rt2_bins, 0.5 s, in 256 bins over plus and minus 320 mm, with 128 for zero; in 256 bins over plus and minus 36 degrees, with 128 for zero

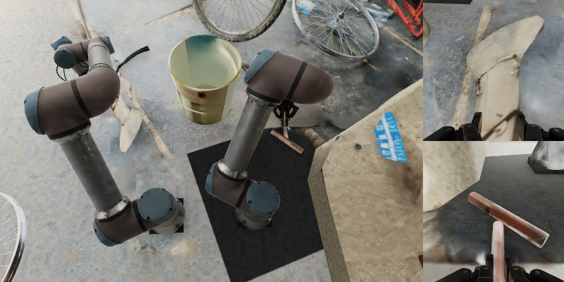R 416 -391 17, -77 0 -64, 0 100 0, 15. L 562 460 76, -32 -43 -85, -59 79 -18, 48. Camera -186 14 1043, 45 -3 -89, -5 -100 1

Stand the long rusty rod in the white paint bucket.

0 128 128 139 128 128 128 255 128 128 128 128 128 128 114
